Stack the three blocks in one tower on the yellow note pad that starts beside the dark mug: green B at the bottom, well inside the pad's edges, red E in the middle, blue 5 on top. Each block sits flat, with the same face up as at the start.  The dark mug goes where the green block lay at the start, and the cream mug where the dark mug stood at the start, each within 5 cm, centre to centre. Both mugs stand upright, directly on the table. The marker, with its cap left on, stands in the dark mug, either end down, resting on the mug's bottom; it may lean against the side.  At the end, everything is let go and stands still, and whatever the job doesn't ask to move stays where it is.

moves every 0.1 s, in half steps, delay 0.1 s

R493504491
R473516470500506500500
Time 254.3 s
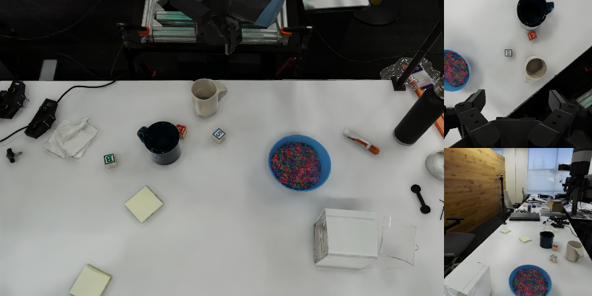C563 R495677409501600499427502568085

R442534438500514500500
R408556411502522500500
R377580393502526500500
R351606387502530500500
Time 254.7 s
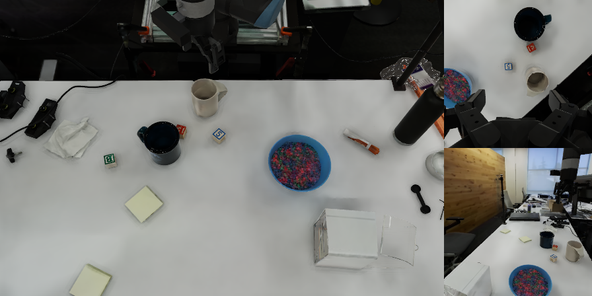C563 R483683397501600499433502574085

R332630392500532500500
R320650406502534500500
R317664424502534500500
R324674446502534500500
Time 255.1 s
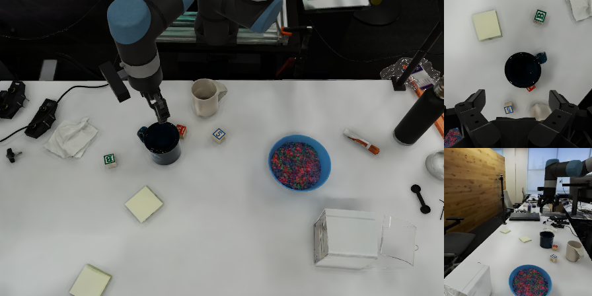C563 R453707378501600499449501586085

R337674468502534500500
R359666489502530500500
R385644501502526500500
R416614509502518500500
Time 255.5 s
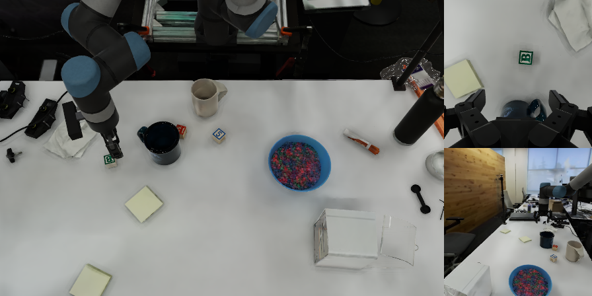C563 R425737372500600500467501594085

R449572508502512500500
R479534505
R494510503
R500504502
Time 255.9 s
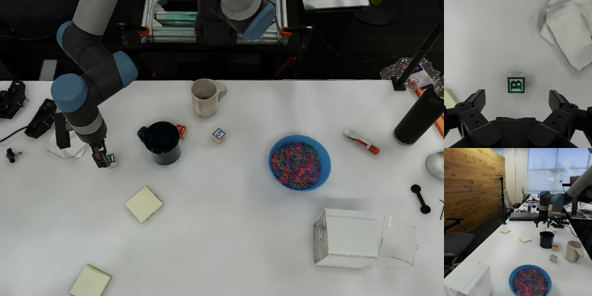C563 R416748373500600500474500596085

R500504502
hold
hold
hold
R502514502500500500467
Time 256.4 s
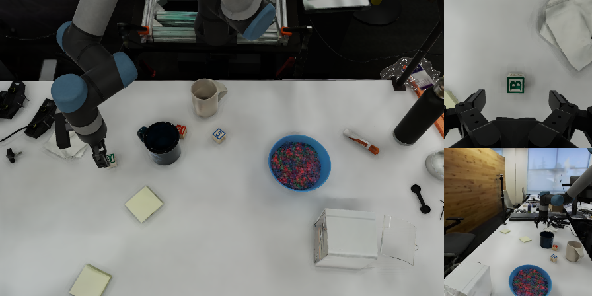C563 R416749373500600500474500597085

R502524500500500500467
R502534500500500500468
R504534497500500500482
R504536499
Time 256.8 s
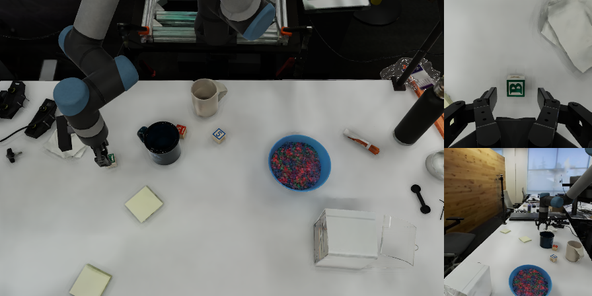C563 R416753373500600500474500597054

R506534499
R506532499
R506528499
R504518499
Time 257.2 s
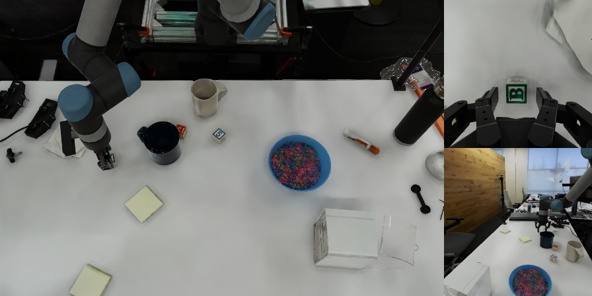C563 R416758373500600500474500597052

R504516501
R504516501
R504516501
R502510500
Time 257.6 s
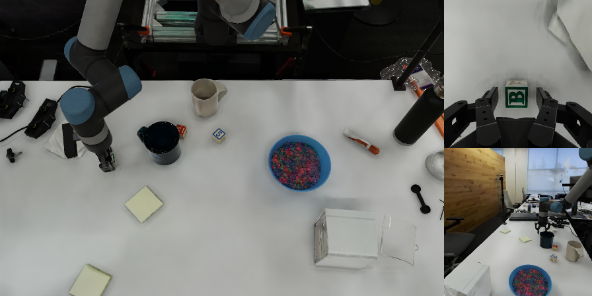C563 R416761373500600500474500597052

R504504499
R504502499
R502500500500500500460
R502500502500500500460
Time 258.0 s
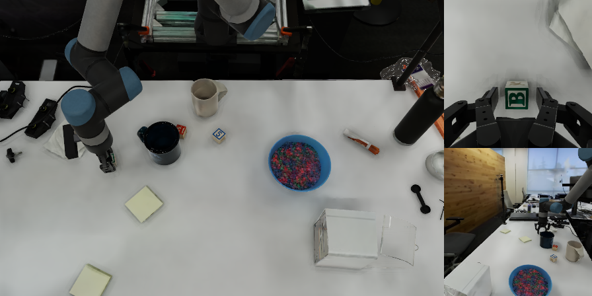C563 R417762373500600500474500597051

R502500500500500500460
R502498500500500500464
R500496500500500500472
R500494500500500500472
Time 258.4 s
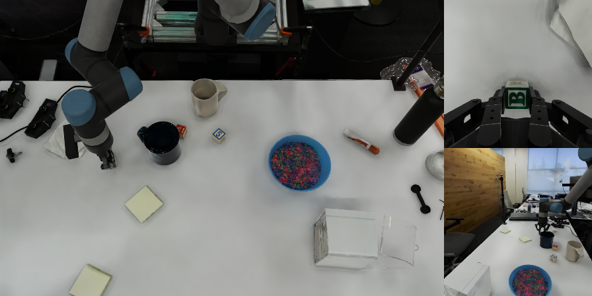C563 R417762373500600500474500597028

R500482500500500500472
R500470500
R498462498
R498460498
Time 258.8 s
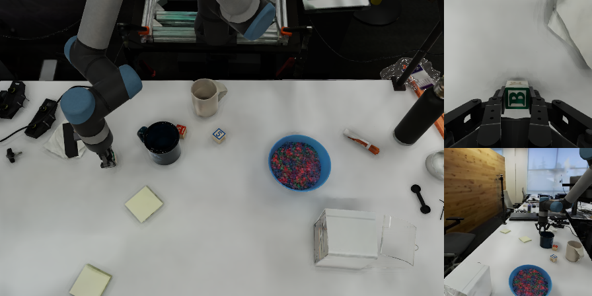C563 R417759373501600501474500597028

R495466497
R498478498
R495488497
R498492498
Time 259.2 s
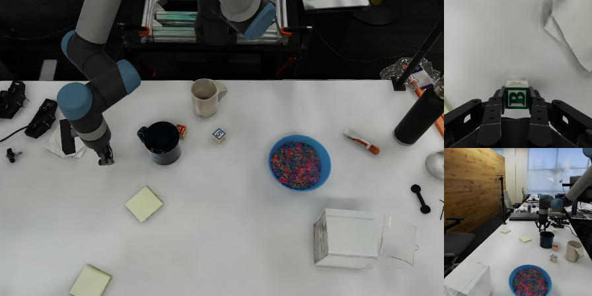C563 R417755373501600501474500597028

R498492498
R498494498
R498494498
R498496498
hold
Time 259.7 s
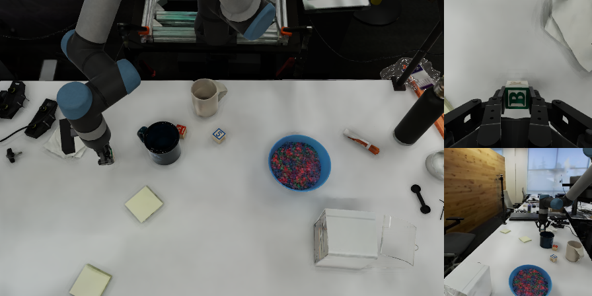C563 R417755373500600500474500597028

hold
hold
R526496456500484500490
R595486364500450500490
R672478286500418500490
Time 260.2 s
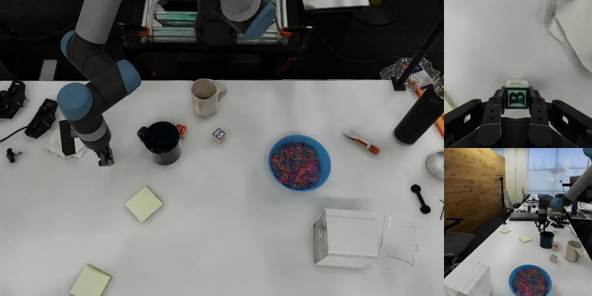C563 R420754368500600500469500595028

R640488341500438500490
R610496396500456500490
R543504465502484498490
R534504473502488498490
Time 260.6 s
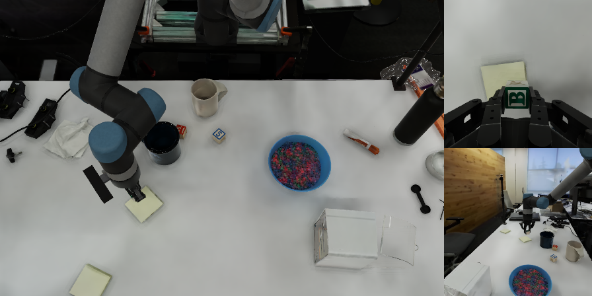C563 R442750342499600499437500578028

R502508502
R502508502
R502508502
R502508502
R502506502
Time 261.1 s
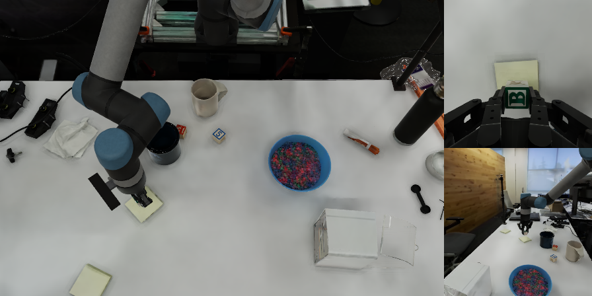C563 R444750340500600500436500577028

R502504502
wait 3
R500514500
R500526500
R500534500
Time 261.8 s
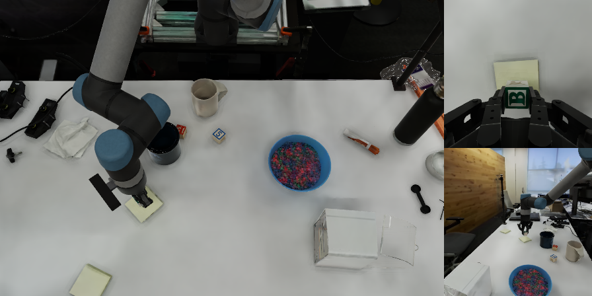C563 R444752340500600500436500577028

R500532500
R500522500
R500516500
R500514500
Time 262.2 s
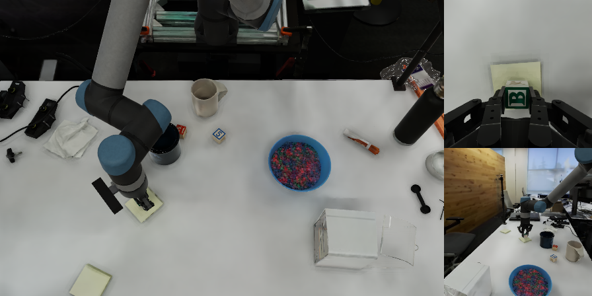C563 R444757340500600500436500577028

R500514500
R500510500
hold
hold
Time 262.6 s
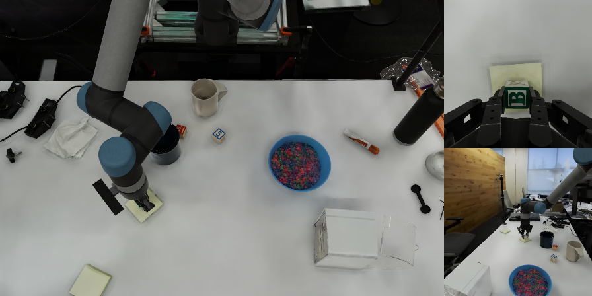C563 R444759340500600500436500577028

R500500502500500500525
R500500502500500500525
R500498500500500500525
R500494498500500502518
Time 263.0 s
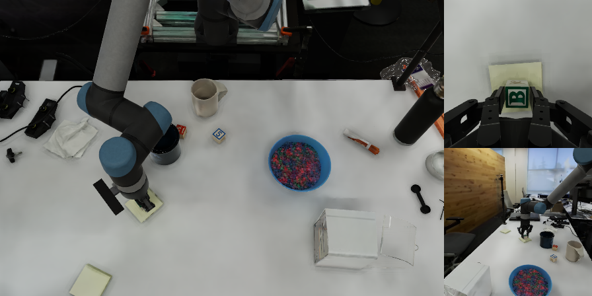C563 R444759340501600500436500577040

R500482500500500500506
R500472500
R498462498
R497460496498500502488
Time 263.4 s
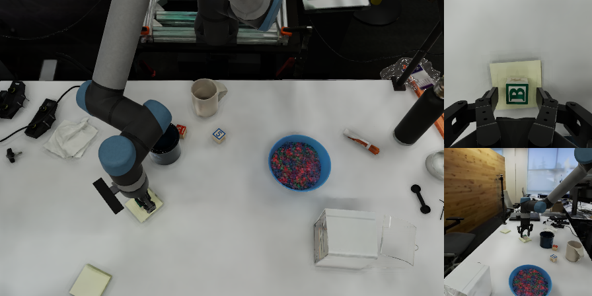C563 R445757340501600501436500576052

R495458497498500502488
R495456497498500502489
R498464498
R498476498
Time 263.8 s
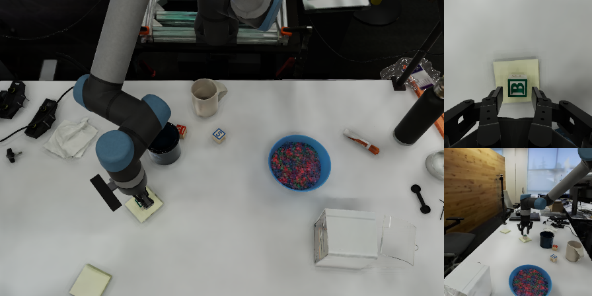C563 R444751340500600501436500576040

R498488498
R498492498
R498492498
R498494498
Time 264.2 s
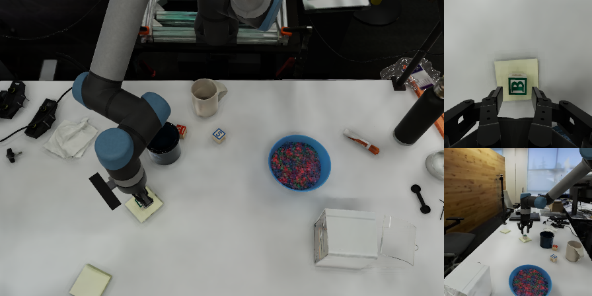C563 R444750340500600500436500576040

R498496498
hold
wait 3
R508488515500496500500
R531460556500484500500
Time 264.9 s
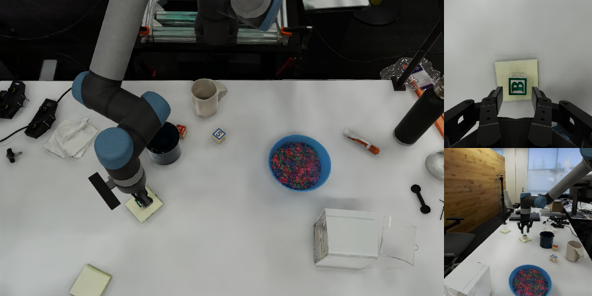C563 R444749340500600500435500576040

R561430610500468500500
R586416655500458500500
R596426670500456500500
R588446657500460500500
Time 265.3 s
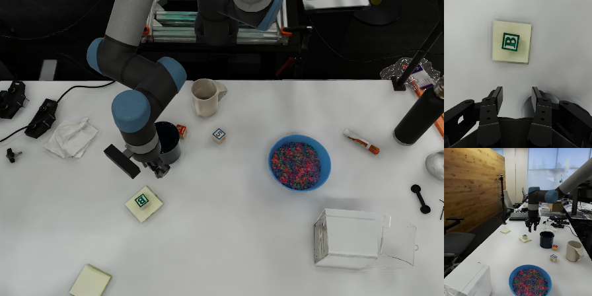C563 R455738360500600500422500563040

R563472610500472500500
R530490554500486500500
R508502515
R500504502
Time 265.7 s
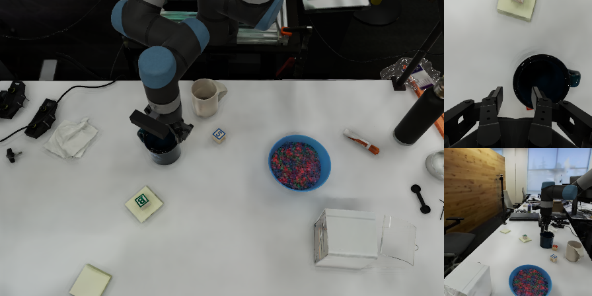C563 R465732377500600500413500550040

R500504502
R500504502
R500504502
R500504502
hold
R500514502
R500526500
R502534500
R502536500
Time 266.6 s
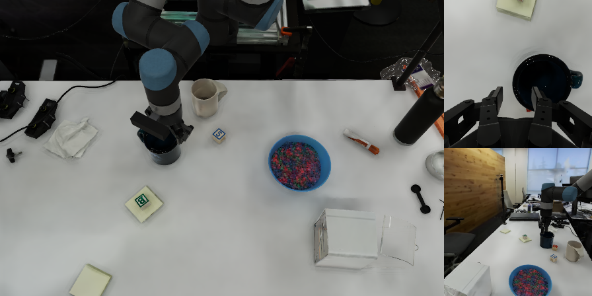C563 R465734377500600500413500550040

R502534500
R502536500
R502534500
R504534501
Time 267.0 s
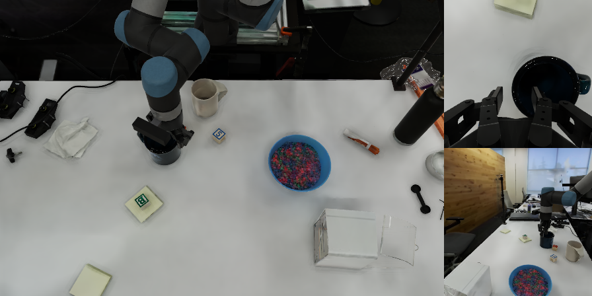C563 R465740377500600500413500550040

R504532499
R504530499
R504524499
R504520501
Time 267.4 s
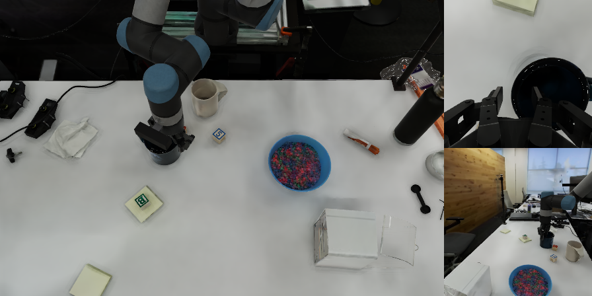C563 R466746377500600500413500550040

R504518501
R502516500
R502512500
R502506500
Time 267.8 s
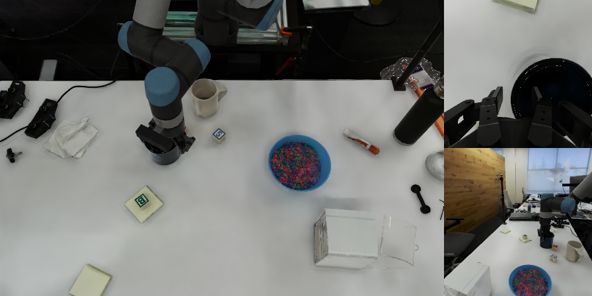C563 R466748377500600500413500550040

R502504500
R502502500500500500460
R502500500500500500460
R502500502500500500461
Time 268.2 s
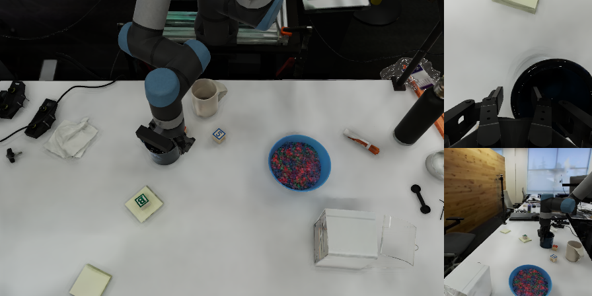C563 R466749377500600500413500550032

R502500502502500500475
R502498500500500500486
R502496498500500498487
R500494498500500498487
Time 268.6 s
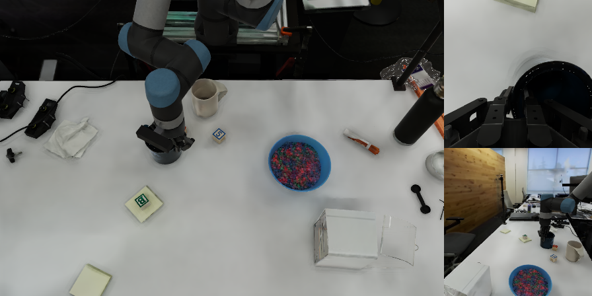C563 R466749377500600500413500550013

R500494500
R500482498
R500470498
R497462496
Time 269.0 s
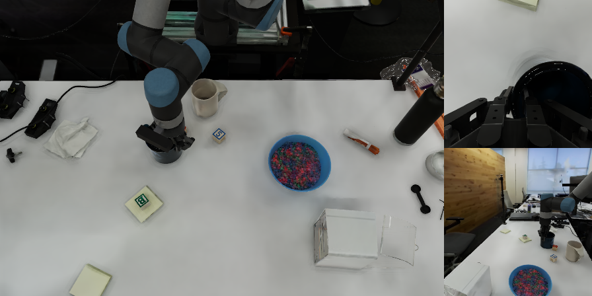C563 R466748378501600501413500550013

R497460496
R497466494
R497476496
R497488496
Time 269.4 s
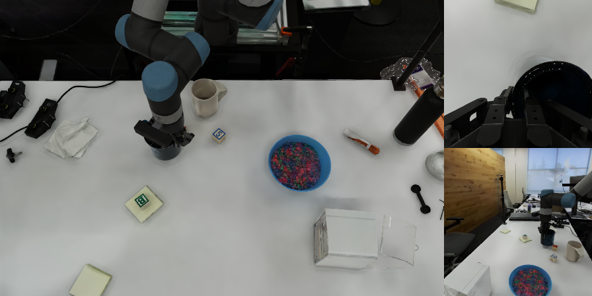C563 R466742378501600501413500550013

R497492496
R497494496
R497494496
R497496496
hold
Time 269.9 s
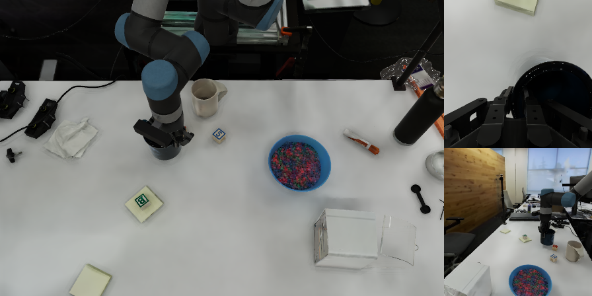C563 R466742377501600501413500550013

hold
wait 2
R485498494500498500490
R448498479500488500490
R398500465500478500490
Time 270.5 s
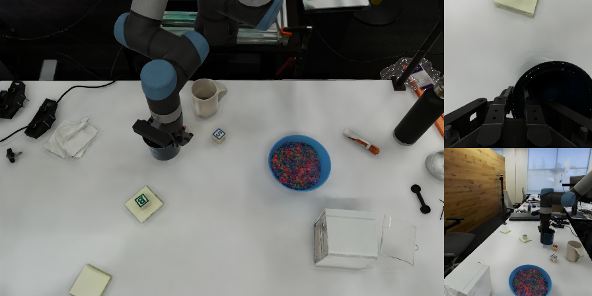C563 R464741376500600500413500549013

R356504457500468500490
R341506463500466500490
R354508473500470500490
R399510487502480500490
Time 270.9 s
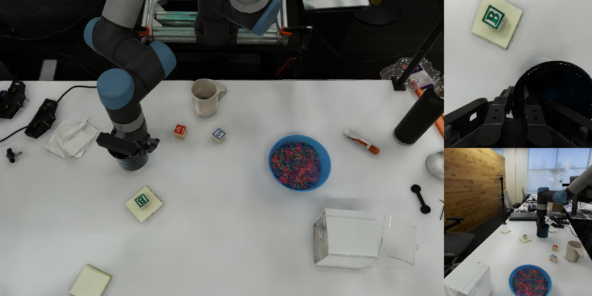C563 R440740369500600500405500532013

R453508495502490500490
R490508501
R502506502
R502506502
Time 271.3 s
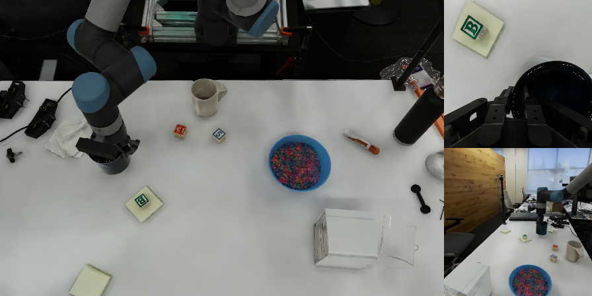C563 R431741368500600500403500525013

R502506502
R500506502
R500504502
hold
hold
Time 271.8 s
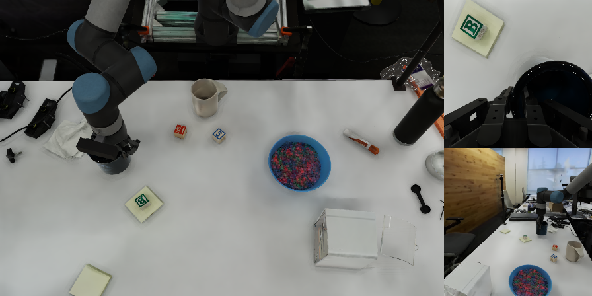C563 R431741368500600500403500525013

hold
R500514500
R500526500
R500532500
R502526500
R502520500
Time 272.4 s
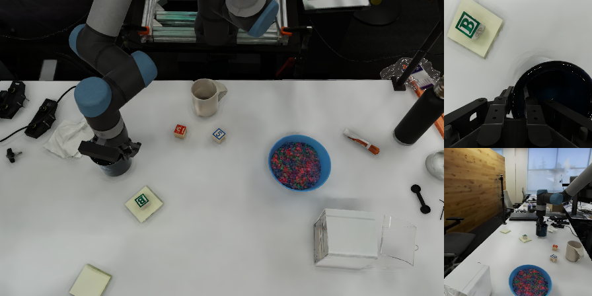C563 R431745368500600500403500525013

R502514500
R500510502
R500504500
hold
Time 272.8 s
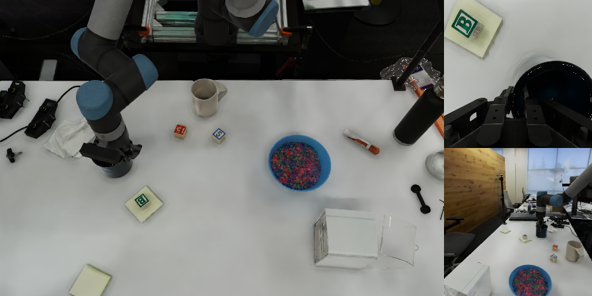C563 R431748368500600500403500525013

R500500500500500500527
R500500500500500500527
R500498500500500500527
R500496500500500500518
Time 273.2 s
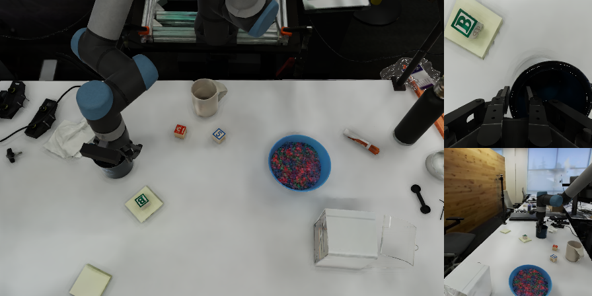C563 R431748368500600500403500525028

R500484500500500500506
R500472500
R500462498
R500462498
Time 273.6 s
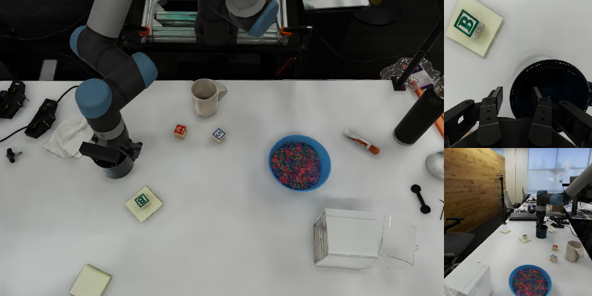C563 R431745369500600501403500525040

R500462498
R500462498498500500512
R500460498498500500512
R498460498498500500512
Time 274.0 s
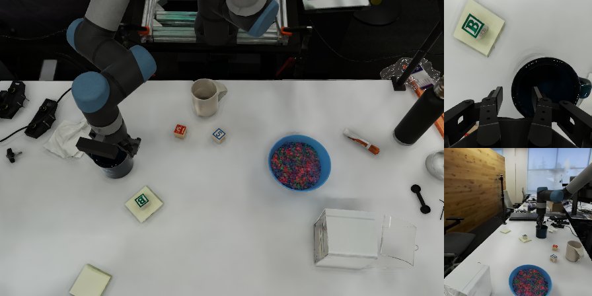C563 R431740368500600501403500525046

R498460498
R498470498
R500470498
R500468500
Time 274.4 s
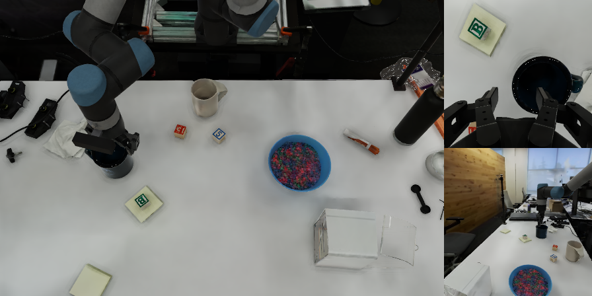C563 R431734368500600500403500525052

R500460498
R500460498
R500470498
R500482500
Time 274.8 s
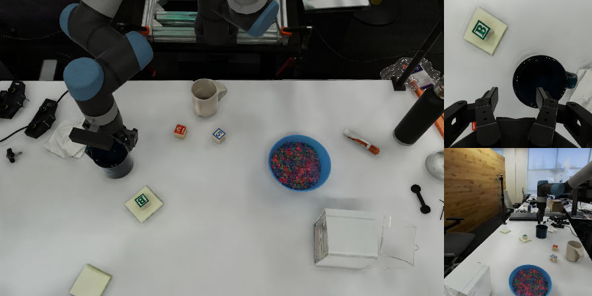C563 R431729368500600500403500525052

R500492498
R500494498
R500494498
hold
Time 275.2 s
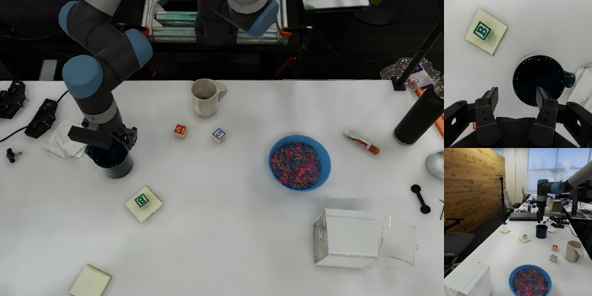C563 R431728368500600500403500525052

hold
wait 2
R509506507
R536522525500502500500
R572544550500504500500
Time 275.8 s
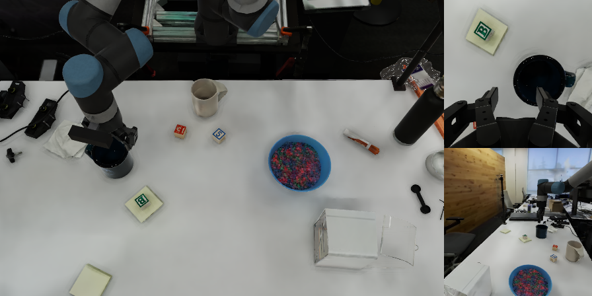C563 R432728369500600500403500525052

R606562575500506500500
R626572596500506500500
R631572608500508500500
R623566607500506500500
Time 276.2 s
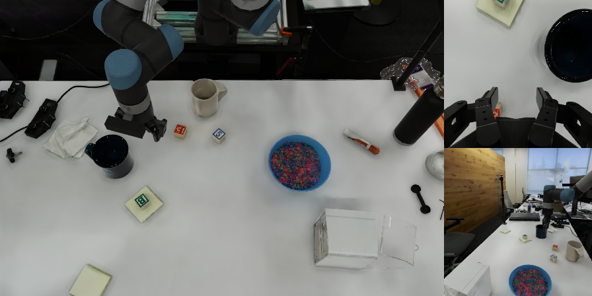C563 R450739383500600500404500529052

R601552592500506500500
R568534563
R531516530
R509506507
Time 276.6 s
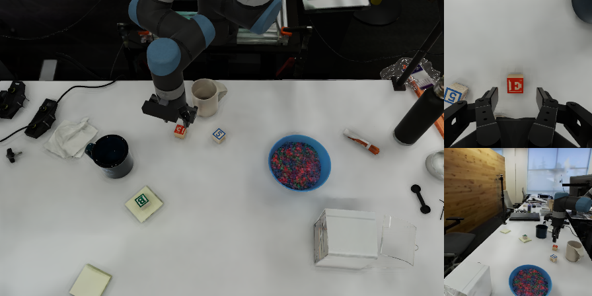C563 R466747397500600500405500532052

hold
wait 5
R502514502
R502524502
R502534502
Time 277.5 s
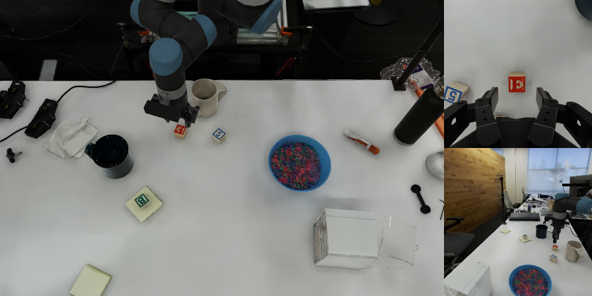C563 R467748398500600500405500532052

R500534502
R500524502
R502524502
R502526502
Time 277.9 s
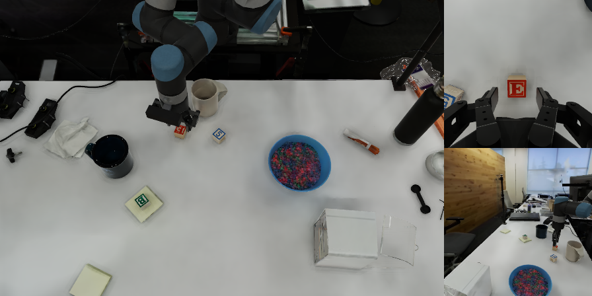C563 R467753398500600500405500532052

R502534502
R500530502
R500526502
R500520502
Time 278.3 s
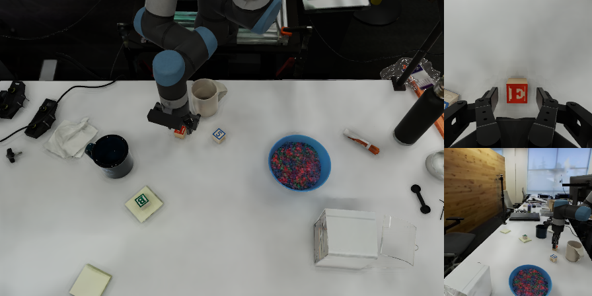C563 R467758398500600500405500532052

R500518502
R500514502
R500510502
R500506502
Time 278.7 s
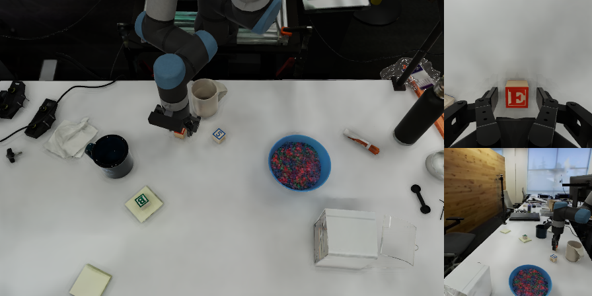C563 R467761398500600500405500532052

hold
R500502502502500500460
R500500500502500500460
R500500500500500500460
